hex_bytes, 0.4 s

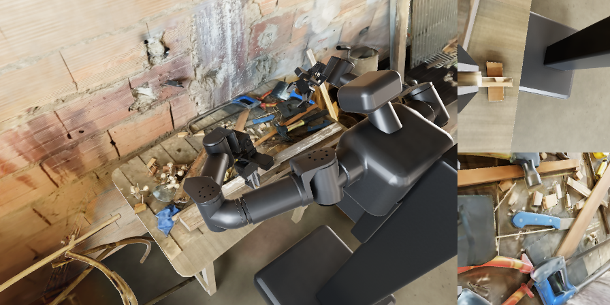R 311 1108 1150, -61 76 -21, -36 -3 93, 107. L 98 1047 636, 30 91 -29, -68 -1 -73, 16. Camera 1175, 0 80 60, 100 0 0

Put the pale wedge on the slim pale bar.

80080080080080080000082F81C919800800800F92
